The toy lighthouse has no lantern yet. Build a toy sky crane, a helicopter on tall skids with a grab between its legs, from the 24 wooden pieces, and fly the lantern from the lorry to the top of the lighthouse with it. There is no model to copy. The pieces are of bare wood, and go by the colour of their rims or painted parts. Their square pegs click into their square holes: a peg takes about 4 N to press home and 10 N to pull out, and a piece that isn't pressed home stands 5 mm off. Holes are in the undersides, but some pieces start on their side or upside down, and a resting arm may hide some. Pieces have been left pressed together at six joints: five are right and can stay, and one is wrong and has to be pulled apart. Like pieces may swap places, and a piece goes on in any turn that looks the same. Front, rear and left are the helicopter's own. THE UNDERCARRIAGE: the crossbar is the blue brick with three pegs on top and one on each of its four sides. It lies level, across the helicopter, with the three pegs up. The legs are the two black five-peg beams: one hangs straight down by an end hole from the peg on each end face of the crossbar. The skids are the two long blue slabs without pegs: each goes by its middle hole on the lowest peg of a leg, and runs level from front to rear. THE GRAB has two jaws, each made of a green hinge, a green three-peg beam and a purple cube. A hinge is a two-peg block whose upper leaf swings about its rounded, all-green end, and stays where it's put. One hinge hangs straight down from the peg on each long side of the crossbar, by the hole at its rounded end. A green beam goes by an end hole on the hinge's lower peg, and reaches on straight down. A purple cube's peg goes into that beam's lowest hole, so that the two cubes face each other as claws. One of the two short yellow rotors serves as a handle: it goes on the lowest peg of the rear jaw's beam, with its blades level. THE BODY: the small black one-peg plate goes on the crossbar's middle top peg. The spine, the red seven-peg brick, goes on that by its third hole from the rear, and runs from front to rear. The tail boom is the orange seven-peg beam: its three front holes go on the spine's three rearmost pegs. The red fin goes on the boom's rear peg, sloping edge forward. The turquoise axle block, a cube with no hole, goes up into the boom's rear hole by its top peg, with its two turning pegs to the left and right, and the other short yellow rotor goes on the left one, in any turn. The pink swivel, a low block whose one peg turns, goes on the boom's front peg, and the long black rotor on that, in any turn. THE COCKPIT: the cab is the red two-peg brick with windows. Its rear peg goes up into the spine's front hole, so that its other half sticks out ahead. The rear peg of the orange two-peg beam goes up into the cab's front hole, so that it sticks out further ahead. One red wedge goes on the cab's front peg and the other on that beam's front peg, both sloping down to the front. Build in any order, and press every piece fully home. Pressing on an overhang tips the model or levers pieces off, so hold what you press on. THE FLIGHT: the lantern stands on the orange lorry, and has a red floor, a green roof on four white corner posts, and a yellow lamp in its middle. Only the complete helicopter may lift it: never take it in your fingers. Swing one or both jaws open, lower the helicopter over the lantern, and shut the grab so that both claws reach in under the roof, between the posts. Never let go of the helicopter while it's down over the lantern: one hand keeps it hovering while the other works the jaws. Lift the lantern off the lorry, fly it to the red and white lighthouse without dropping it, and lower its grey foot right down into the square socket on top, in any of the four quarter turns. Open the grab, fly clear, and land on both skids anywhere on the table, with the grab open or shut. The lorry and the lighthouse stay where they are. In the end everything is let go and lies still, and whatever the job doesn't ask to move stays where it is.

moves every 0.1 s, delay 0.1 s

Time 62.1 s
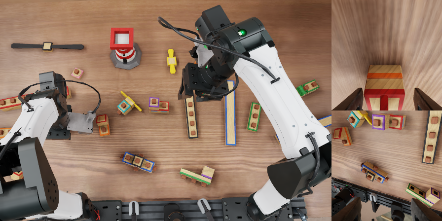C571 R515666314462591485592539501048 L420716304472596500503501400040

L500501501500500500471
L500501501500500500471
L500501501500500500471
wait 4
L501491501
L503481501
L506473506502494498490
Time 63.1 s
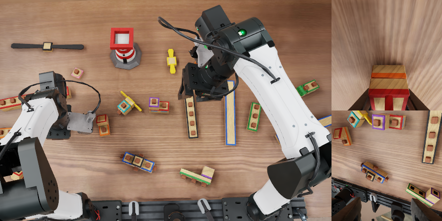C571 R515666314462591485592539501048 L421716303472596499503500400030

L508466515507488498490
L515466527513477496490
L521470530515468494490
L529475530514460493490
L532479529513456491490
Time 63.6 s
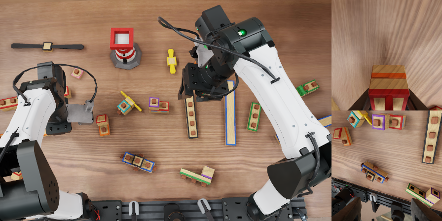C571 R515666314462591485592539501048 L424707306476597496523502403030

L534483526510453490490
L535483524508451490490
L536482523507450491490
L537482523506450491490
L537482521504450491490
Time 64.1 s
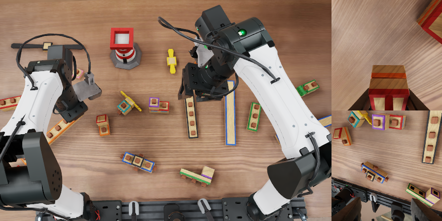C571 R515666314462591485592539501048 L436702314487599493571504429030

L538482519502450491490
L539481517500450492490
L540481516498450493490
L540481515497449494490
L540481513496449494490
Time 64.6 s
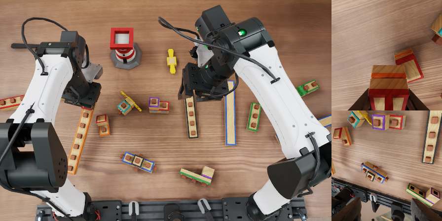C571 R515666314462591485592539501048 L448697321499599487598498479030

L540481511494450495490
L540481510492450495490
L541488509491451496490
L541494508490451497490
L537506505489457498490
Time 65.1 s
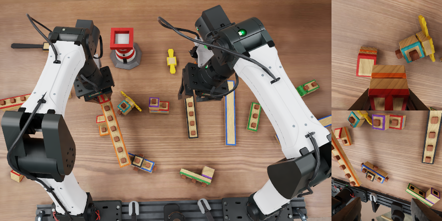C571 R515666314462591485592539501048 L460693326512597480593496537031

L534514503489461498490
L525519503493472498490
L519522500495480498490
L513515495495488499490
L511507495495493499490
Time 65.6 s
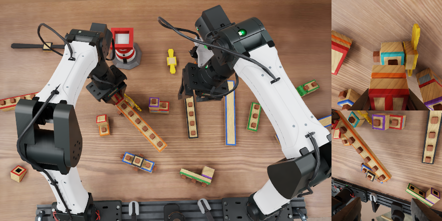C571 R515666314462591485592539501048 L467701328520595478573500568031

L510501497497496498490
L509499498499498498490
L509499499499498498490
L509499498
L508499499
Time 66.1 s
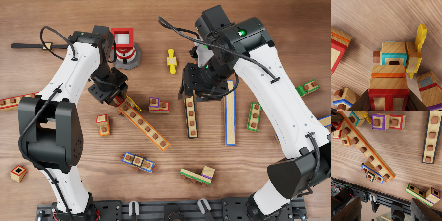C571 R515666314462591485592539501048 L468702327521595476571502571031

L505499499
L502500500
hold
hold
hold
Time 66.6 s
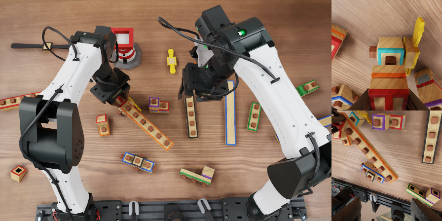C571 R515666314462591485592539501048 L470702327522594476570502572031

hold
L501502501
L502505502501501501490
L502506501
L501506500
L499505498
L498504498
L498503498
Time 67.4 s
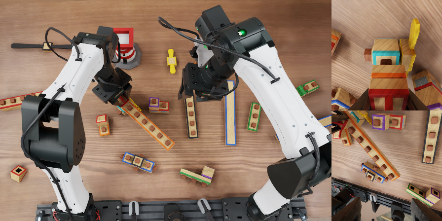C571 R515666314462591485592539501048 L471704328522595477570501571031

L498503498
L498502499
L498502499
L498501499
L498501499
L498501499
